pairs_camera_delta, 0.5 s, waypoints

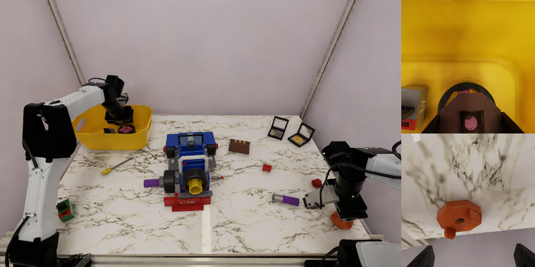R 446 233 627, 32 69 65, 7 -70 71, 76. L -344 -52 906, -1 39 92, 100 -2 1, 58. Camera 647, 1 -76 -65

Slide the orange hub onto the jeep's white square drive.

R: position x=+5 y=+14 z=-5 rotation rx=-3.8 ry=-0.1 rz=-1.4 grip=+1 | L: position x=+0 y=+4 z=+2 rotation rx=-0.7 ry=-0.3 rz=-0.2 grip=-40
